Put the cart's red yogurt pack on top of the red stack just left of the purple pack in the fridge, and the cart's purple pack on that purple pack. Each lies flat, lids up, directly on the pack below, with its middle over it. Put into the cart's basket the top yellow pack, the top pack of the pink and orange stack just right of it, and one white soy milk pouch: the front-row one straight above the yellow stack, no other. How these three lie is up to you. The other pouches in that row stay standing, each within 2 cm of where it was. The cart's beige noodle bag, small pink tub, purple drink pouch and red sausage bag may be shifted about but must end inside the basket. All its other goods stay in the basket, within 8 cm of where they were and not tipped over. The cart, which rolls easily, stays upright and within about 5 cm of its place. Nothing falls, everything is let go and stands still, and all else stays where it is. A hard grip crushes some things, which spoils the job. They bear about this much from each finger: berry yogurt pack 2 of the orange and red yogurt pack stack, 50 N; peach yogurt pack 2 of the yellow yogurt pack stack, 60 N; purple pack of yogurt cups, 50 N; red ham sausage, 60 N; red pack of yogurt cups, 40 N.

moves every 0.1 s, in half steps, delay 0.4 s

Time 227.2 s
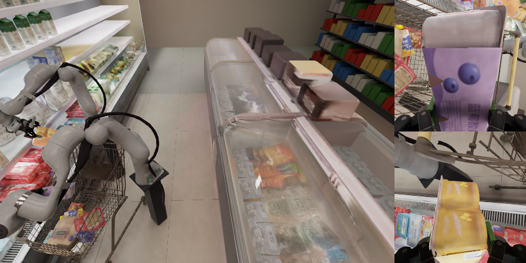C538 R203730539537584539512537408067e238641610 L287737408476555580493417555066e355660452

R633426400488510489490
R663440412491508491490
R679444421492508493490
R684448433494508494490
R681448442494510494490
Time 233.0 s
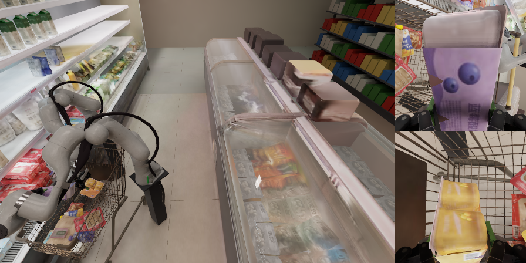C538 R294816484548587508489515402067e240678561 L287737408476555580493417555066e355660452

R528608490498504515490
R518612492496502516490
R510618494496502516490
R503620495495502518490
R499618493495502518490
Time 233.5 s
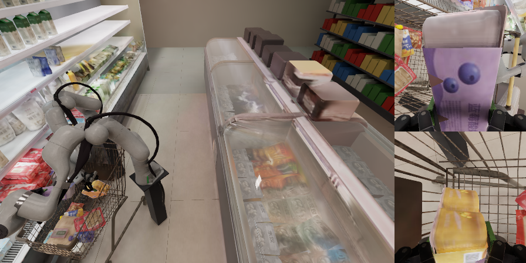C538 R307822483545589508489515402067e248684557 L287737408476555580493417555066e355660452

R499612493496502516490
R502606492496504516490
R500600491495504513490
R496594491495504513490
R490580490494502510490
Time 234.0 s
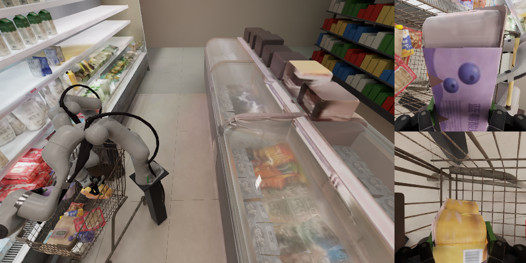C538 R312837484539592508489513401067e256693553 L287737408476555580493417555066e355660452

R485572490495502509490
R485568490493502508490
R484572491493502508490
R486578492493500508490
R486578492493500508490
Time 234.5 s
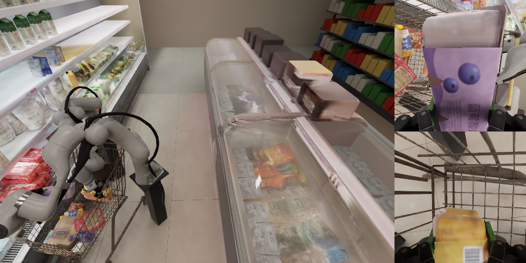C538 R315846484536593507488512402067e261700551 L287737408476555580493417555066e355660452

R487580491492500510490
R489584491492500510490
R489584491492500510490
R489584491492502510490
R488582493492502510490
R488578493492502510490
R488576493492502510490
R500500500500500500490
hold
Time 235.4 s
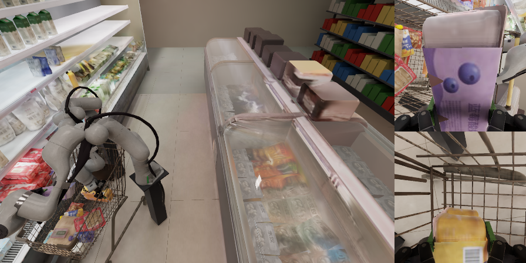C538 R315846484536593507488512402067e261701551 L287737408476555580493417555066e355660452

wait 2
R496504503
R496504503
R496504503
R496504503
R496504503
R496504503
R496504503
R496504503
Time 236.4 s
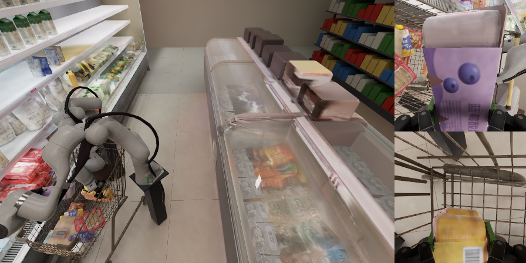C538 R316846484536593507488512401067e261701551 L287737408476555580493417555066e355660452

R496504503500502500520
R496502503500502500520
R490486501500502500520
R484468500500500500512
R475442500
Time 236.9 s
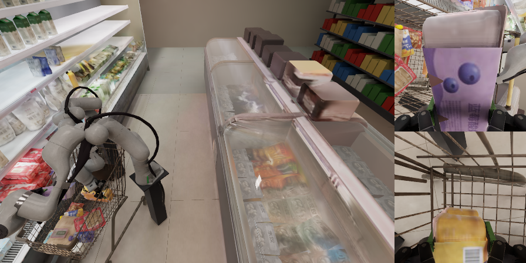C538 R315846484536593507488512401067e260701551 L287737408476555580493417555066e355660452

R467418502
R455390503
R445370504
R433350506499498502500
R428340510
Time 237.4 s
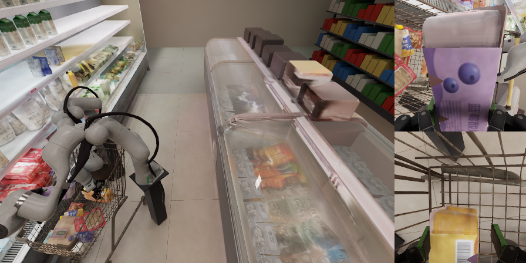C538 R314842481537593506487512402087e258697552 L287737408476555580493417555066e355660452

R424336513
R424336513501496498500
R427336512499496497500e462392577
R431340510
R428348519503490502500 L485498510502498501490
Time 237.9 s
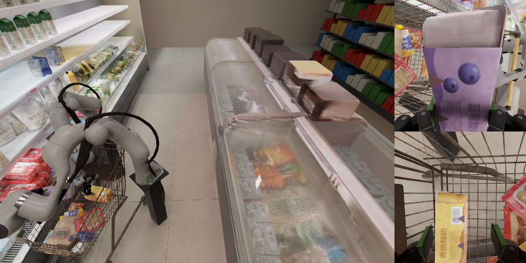C538 R302816476537593504485510402087e252680559 L287737408476555580493417555066e355660452

R424356529508482507500 L469496519506498501490
R415370554522468519500 L431492542511494504490
R408380570532454529500 L400490561518492505490
R403388576540446536500 L376490575522490505490
R404394575545442539500 L366494581523490504490
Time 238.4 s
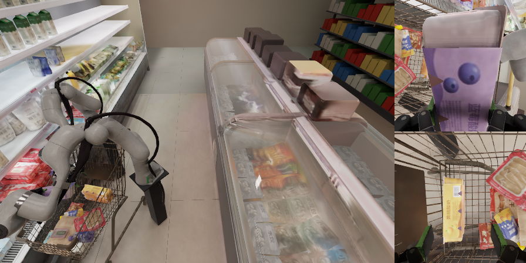C538 R287786475536593506485512402087e246664570 L286736409475555580493417555066e355661452

R405398573548440538500 L361498581521488503490
R408400570549438539500 L359500577520486504490
R418404562550436537500 L359498577520486504490
R426410555553436536500 L360496576520486504490
R450426536557434538500 L360496576520486504490
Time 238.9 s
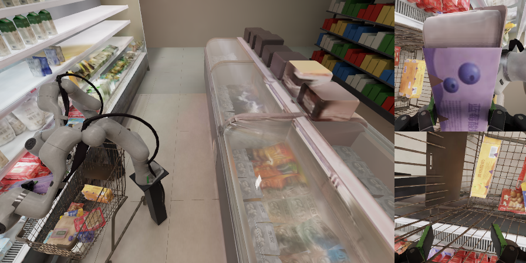C538 R264764492505592538508538408087e247658577 L265732423469540586494409540066e350663453

R469440519561434538500 L358496575520484504490e468528505
R487452507563432539500 L357498576521484503490e467532507
R498458499565434540500 L358496579523484504490
R499460497566434541500 L377496590522484505490
R498456499568436542500 L392502600519486503490
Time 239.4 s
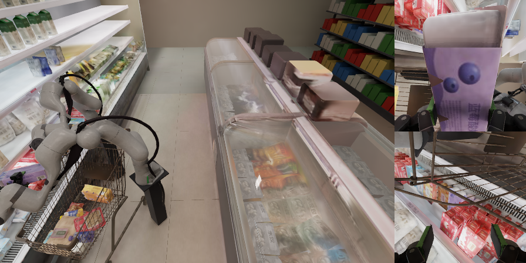C538 R246744506459570559521570432087e253660574 L239730439461524589496403525066e344668455

R495452504568438542500 L419510622515488502490
R493452512567440544500 L436512641513488501490
R493462517559452535500 L452514652513486501490
R494470519547464526500 L464514656512486500490
R496480520533478514500 L481512629507486499490
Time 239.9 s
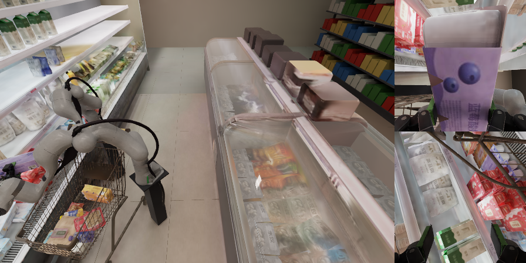C538 R242734505418527551514595471087e263667569 L217727457455509589500400510066e338672458

R497482519525488505500 L495510600503488499490
R498484515519494499500 L507508557498490499490
R502486513515496497500 L511508525496490500490
R503490511515498497500 L514508508495490502490
R503494511515498497500 L511510504495490502490
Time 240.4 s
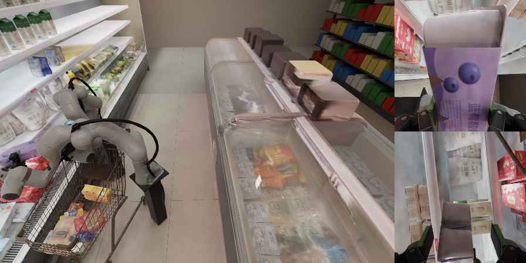C538 R241730505406501535498600493087e268667570 L207728482452499588500400499066e335671466

R504496509514498496500 L512512507495492502490
R505500507509498496500 L511512509493492501490
R504502505505500496500 L512512511496494500490
R503504504 L511510513
R501506503 L509512512
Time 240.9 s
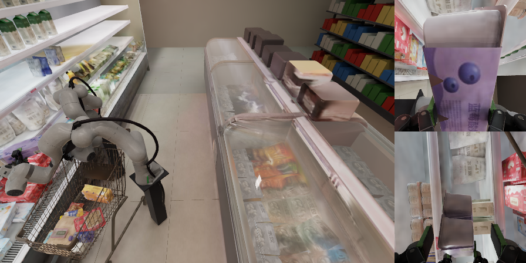C538 R240728506406499534498600497087e268666571 L207727484451498587500400498066e336669468

R499508502 L505512507
R501508503 L501510503
R503506504 L498506499
R503504504 L496502495
L496500495
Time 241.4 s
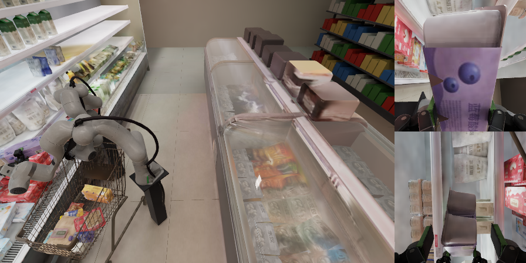C538 R241727507405498533498600500087e269665572 L209728485448500586501400501066e338666469

L496500495
L496500495
L496500495
Re473506487 L496500495
Re447514473 L496500495
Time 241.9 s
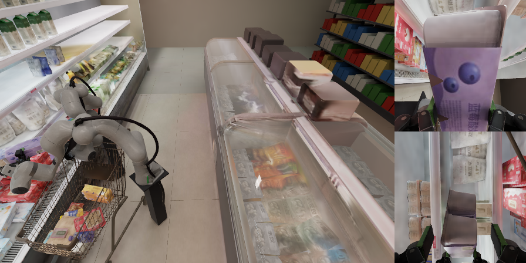C538 R241728507406499533500600501087e268665572 L209729486448500585500400500066e338666469

Re423526462 L497500498
R490500492e413538452
R490510490e411552446
R494516490e423558448
R504514493
R508504493
R509492496
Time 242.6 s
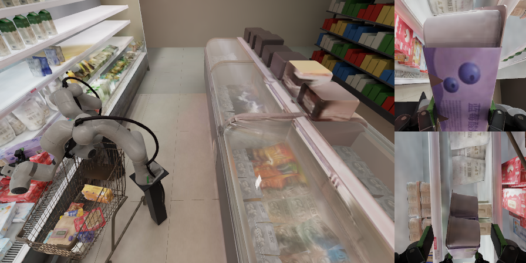C538 R241726508406500533500600500087e259667568 L209728485448500585500400501066e338666469

R508480498
R504480500
R499486502 L502496501
R492492502 L502498501
R490496501
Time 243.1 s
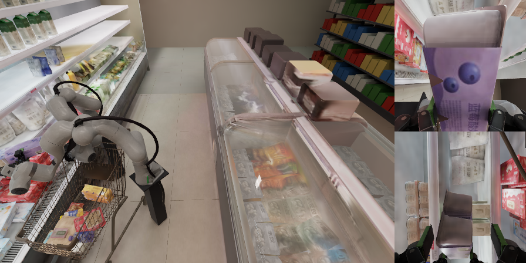C538 R241730507406499534500600500087e252673563 L208729485448500585500400501066e337667469

R492496502
R496496503
R499496502
R499496502
R499496502
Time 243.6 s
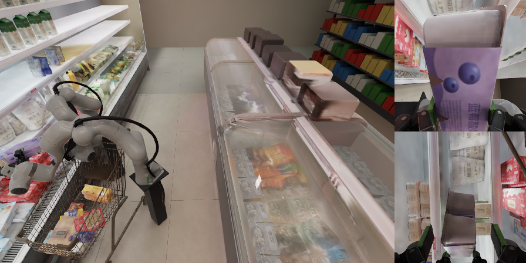C538 R241728507406500535500600499087e252673563 L208728486448500586501400500066e337667469

R499496502
hold
hold
hold
R497502498
R497504496
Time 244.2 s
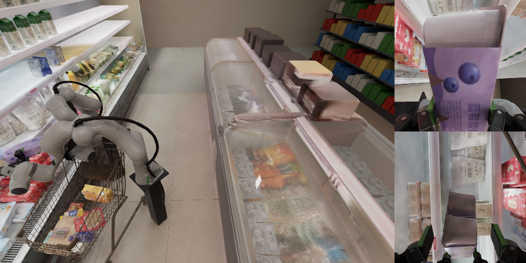C538 R241728507406499534499600500087e251673563 L208729486448500586500400500066e337667469

R497504496
hold
hold
hold
hold
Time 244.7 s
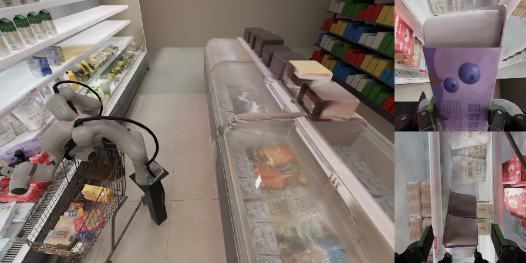C538 R241728507406500534499600500087e251672563 L208729485448500586500400500066e337667469

R490500497
R479498493
R460498485
R448498483
R455498486
R460498489
R468498492
R473498492
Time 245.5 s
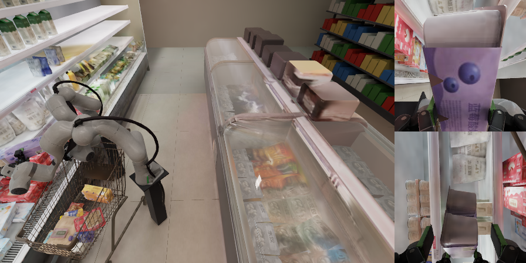C538 R238728505406500534500600500087e250672563 L208729485448500586500400500066e337667469

R476498494
R480498496
R482498495500502500500
R482498495
R482500495
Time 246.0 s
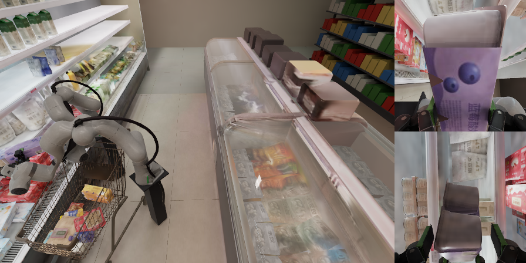C538 R229728502406500534500600500087e247671564 L208729485448500586500400500066e337667469

R485500494
R490500497
R495500497
hold
hold
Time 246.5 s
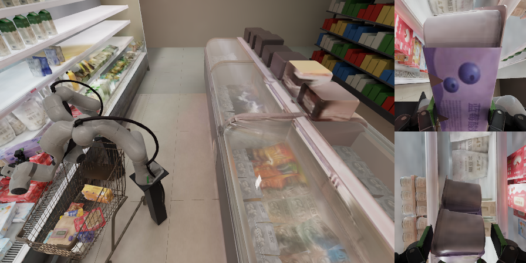C538 R226727501406500535500600501087e246671564 L208729485448500586500400500066e337667469

R503500499500500500471
R503500499500500500471
R503500499500500500471
R502502501500500500486
R501502503500502500489 L503498504
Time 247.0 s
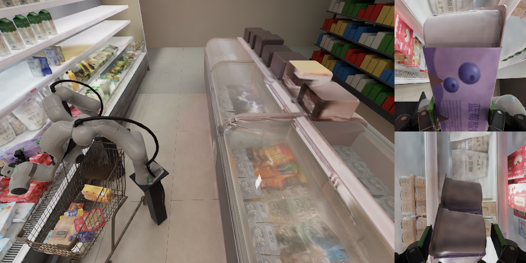C538 R225727501406500535500600501087e245671565 L208729485448500586500400500066e337667469

R501504503500502500489 L503498504
R501504503500502500489 L503498504
L503498504
L503498504
L503498504
L503498504
L503498504
L503498504
L501498503
L503498504
L501498503
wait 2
R502504501
R502504501
R500504500
R500504500
R500504500
R500504500 L503504499498500499522
R500504500 L503508499498500499522
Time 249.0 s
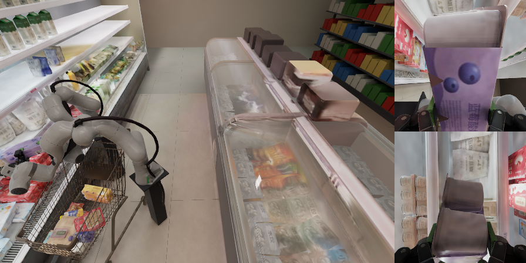C538 R225727501406499535500600501069e245671565 L208729486448500586500400500066e337667469

R500504500 L503514499498500499522
L500522496498498499511
R498494499 L500524491
R499490497 L499524490
R499488497 L499524490
R499490497 L499524490
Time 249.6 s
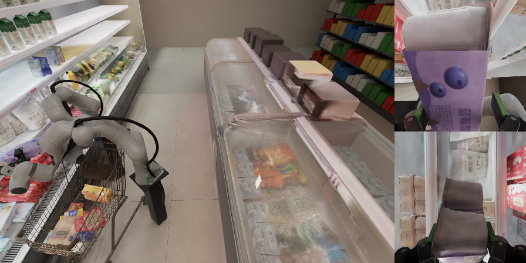C538 R225729501406499535500600502069e245672564 L209728487450499586501400500088e337667469

R501490498 L499524493
R501490498 L499526493
R501492498 L499526493
R501492498 L499526493
R501492498 L498526495
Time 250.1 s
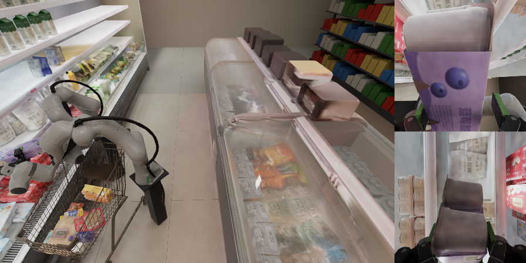C538 R225729501407500536501600501068e245672564 L209727486450499586501400499088e337667469

R503492499 L498524495
R503490499 L495520497
R503490499 L495516497
R502488501 L495512497
R502488501 L495510497
R502488501 L494506499
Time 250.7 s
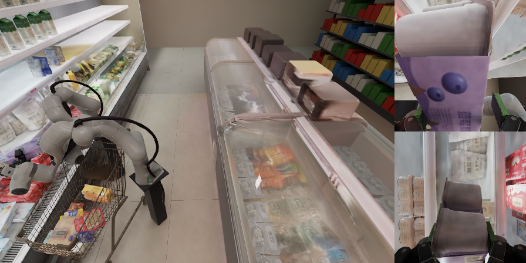C538 R225729501407501536501600501068e245672564 L209729486449499586500400499088e337667468

R502488501 L496502500
R502488501
R502490501
R500490500
R498492499
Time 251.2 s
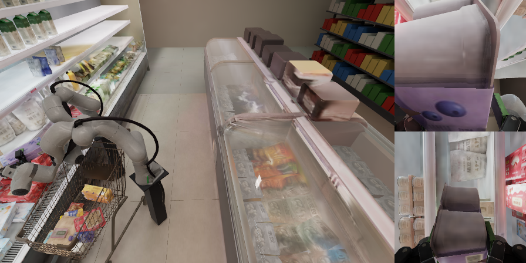C538 R225729501407501535501600501067e245672564 L209731485448500586500400500088e337667468

R498494499
R498494499
R498496499
hold
hold
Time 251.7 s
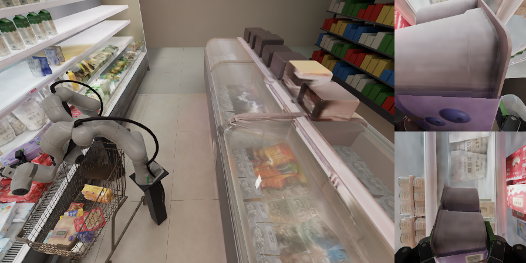C538 R225728501407500536500600501067e245672564 L209731486448500586500400501088e337667468

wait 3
L498508499
L498516499
L498534499
L500550500
L500552500
L499552502
R503496499 L503544495
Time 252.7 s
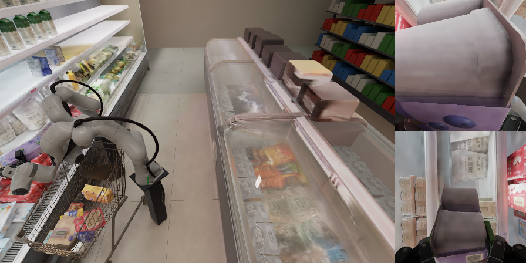C538 R225727501407500535500600500067e245672564 L209731486448501586500400501088e337667468

R504494497 L509536487
R505492498 L522532464
R505492498 L536528447
R504494500 L551524428
R502494501 L562522413
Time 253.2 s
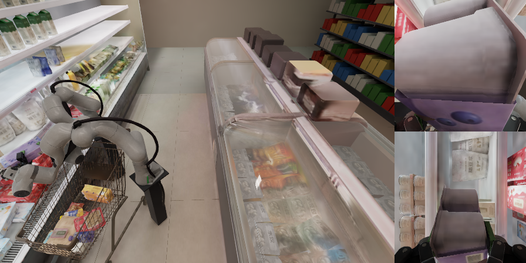C538 R224728501406499535500600503067e245672564 L209735484448501585501400502088e336669467

R491498516499510497490 L581512399
R482502529501518494490 L597504391
R464510560502536483490 L614490385501506498500
R450522587502554471490 L624476383501506498500
R441532607502566463490 L629462386499504497500
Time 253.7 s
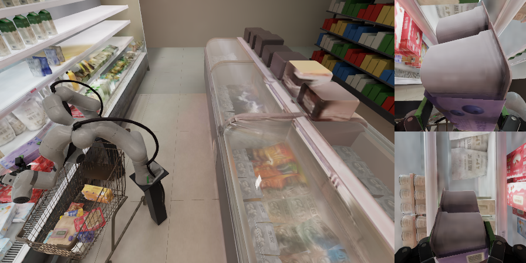C538 R226727501406500534500600500067e245671565 L214736472446500584501400501088e337669463

R437536614503572458490 L630454389497500494500
R441540616503572458490 L633452395489494487500
R449544616502572460490 L636452399485490482500
R457552615502570467490 L638450403481486476500e599418511
R465560613504568472490 L640450404480484475500e601418519
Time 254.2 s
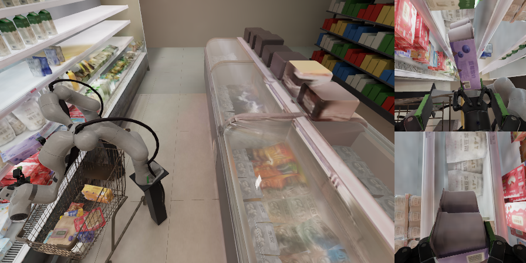C538 R217727514420510559511599498067e239669567 L232734446446502584500400503088e344667456

R469566613504568477490 L637454402479480472500
R471568614504566480490 L635460401477478471500
R475578612505562482490 L628466404477478471500
R481584608505558482490 L624468409476478473500
R495598600505550487490 L602476431483482477500
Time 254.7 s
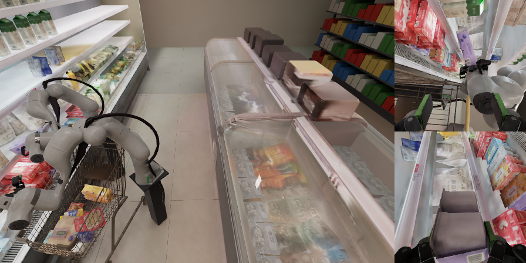C538 R207731533451519585523597491067e226668572 L251726424440518578491402516088e355659454

R510610590507542488490 L581484453487486482500
R521620582509534491490 L553496483496494486500
R529628576509532491490 L532506504500498491500
R532634570511530492490 L519510515502500492500
R522646567508530490490 L518510517502500492500
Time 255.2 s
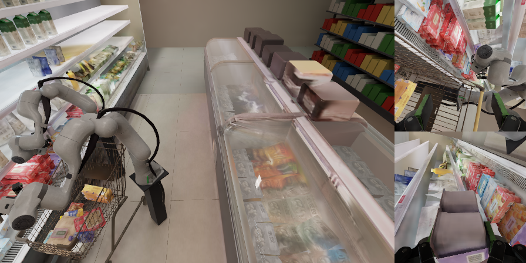C538 R198743552485519597524596485067e215669578 L271719402434539565475408529088e367651457

R514656561506528494490 L516510516502500492500
R509666553502524497490 L516508516504500493500
R506674542500516500490 L514504517503500495500
R500500500500500500490 L500500500500500500500
R500500500500500500490 L500500500500500500500
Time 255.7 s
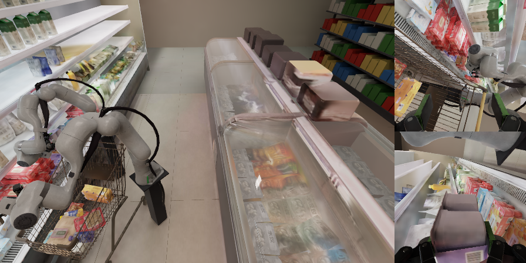C538 R201761564499513599518598487066e209674578 L275719400434542562472409531088e369649458

R499480497
R501486498
R502492501501500494490 L502500497
R504498505504500493490 L500500496
R504500505504500493490 L500500496
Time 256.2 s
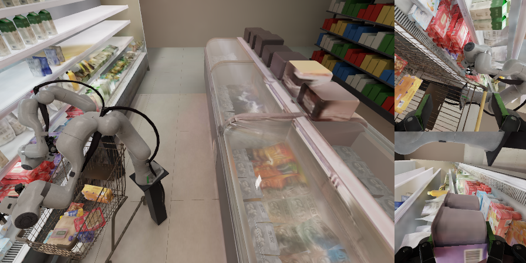C538 R201768566501513599511599487066e206677577 L275720401435543563470410530088e370649458

R504500505504500493490
R505502503504500493490
R505504503
R503506502
R504508500
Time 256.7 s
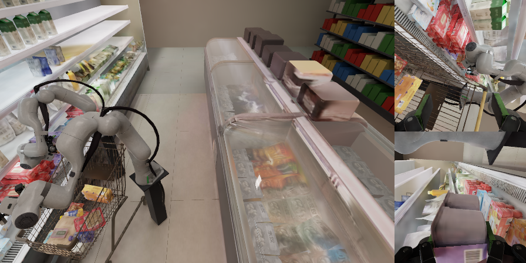C538 R201766566501513599511599487066e207676577 L276720401435542563470409530088e370649458

R504508500
R504510500
R504508500
R503508499
R503504499
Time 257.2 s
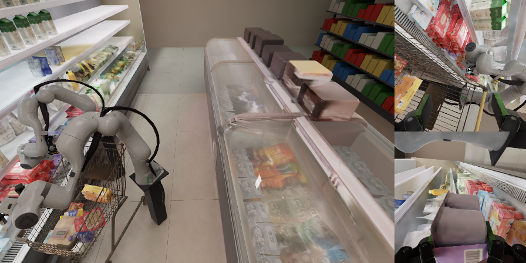C538 R201766566500512599513598488066e207676577 L276720401435542563470409530088e370649458

hold
hold
hold
R504500500497502501490
R508500502497504498490
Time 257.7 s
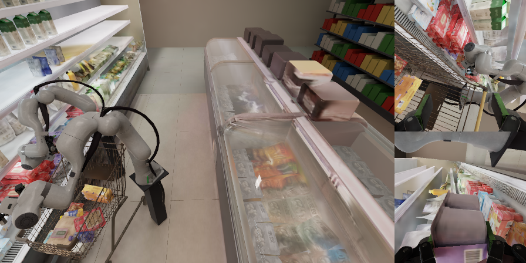C538 R201767567501511599515598489066e206677577 L276719401435542563470409530088e370649458

R519502511495506493490
R529504518495508488490
R531516531494508485490
R531524542496510486490
R528536552498508487490
R524544556499508490490
R523550558499508490490
R519554556499508493490
R517562553500506496490
R511566550
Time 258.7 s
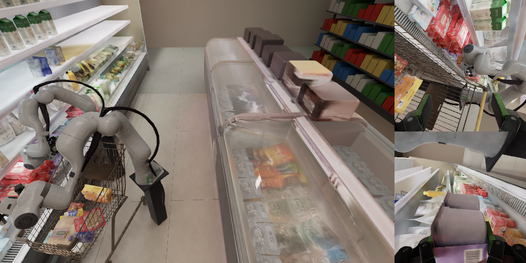C538 R204773571504513599520597487066e205678578 L275720400435543563470410530088e370649458

R505576544503498504490
R498582540504494509490
R496588537506492515490
R494592531507490516490
R486590524506488517490
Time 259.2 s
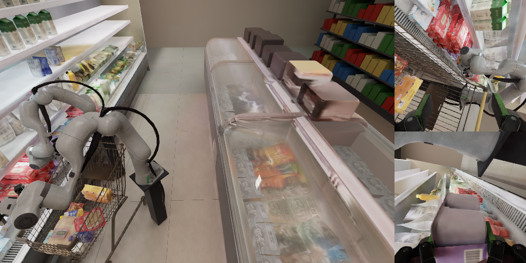C538 R205785580507513599524596486066e201682578 L275720400435543563470410530088e369649458

R480586516505486519490
R468580508504484521490
R461576504504482521490
R457574504504482521490
R456574505503482520490
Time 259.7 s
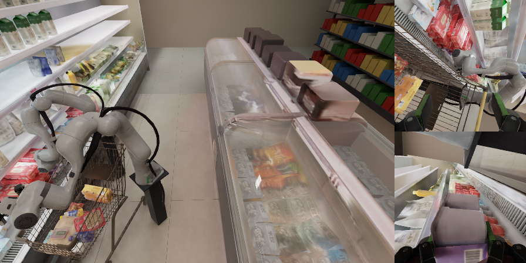C538 R202801586500510599519598490066e198692575 L275720401435543563470410530088e369649458

R457570504503482520490
R458566502503482520490
R460558498502484517490
R461554497500484516490
R462550495501486514490
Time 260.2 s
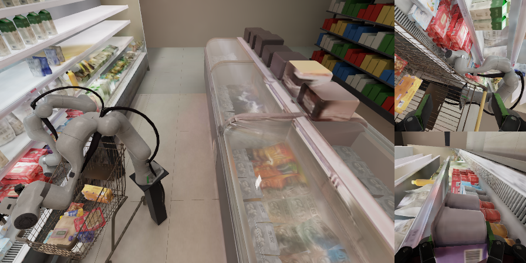C538 R192815588487508599510599493066e199703570 L275720401435542563470409530088e369649458

R464546494501486514490
R477534496500490512490
R483534498501492510490
R488532498500494509490
R491526500501496507490
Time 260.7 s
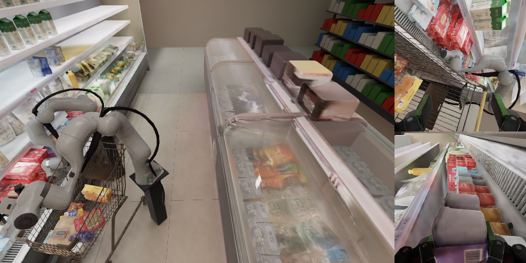C538 R183824587477506597504600495066e200711567 L275720401435542563470409530088e369649458

R497526501502496505490
R499526502
R502524501
R502526501
R502532501
